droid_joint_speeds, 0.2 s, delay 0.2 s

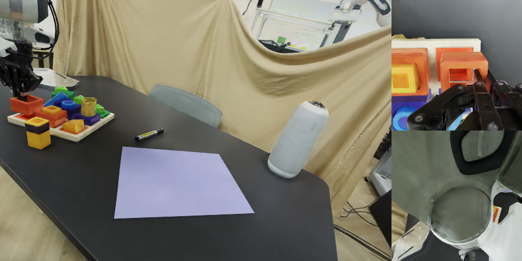R joints -8 34 49 -132 -50 148 54, 353 371 64, 0 3 -100, -45 89 2, 8. Camera 147 -323 347, 81 42 -41, 54 -80 25

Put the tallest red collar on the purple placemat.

[-0.99, -0.48, 0.74, -0.30, 0.60, -0.03, -0.53, 1.00]
